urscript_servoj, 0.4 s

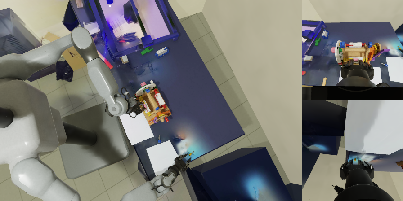R joints -8 34 -60 56 -100 1 9, 681 -418 15, 76 20 -62, -27 96 -1, 28. L joints -24 -77 81 -91 -144 -6 -72, 521 -37 128, 50 6 -87, 11 -99 0, 27. Camera 461 -308 1344, 9 23 -97, 93 -36 0
servoj([-0.1365, 0.5872, -1.0545, 0.9770, -1.7369, 0.0244, 0.1635]) # right
rq_move(175) # right
servoj([-0.4209, -1.3510, 1.4117, -1.5956, -2.5202, -0.1128, -1.2522]) # left
rq_move(177) # left

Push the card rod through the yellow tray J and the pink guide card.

servoj([-0.1400, 0.6194, -1.0533, 0.9313, -1.7323, 0.0162, 0.1806]) # right
rq_move(255) # right
rq_move(255) # left
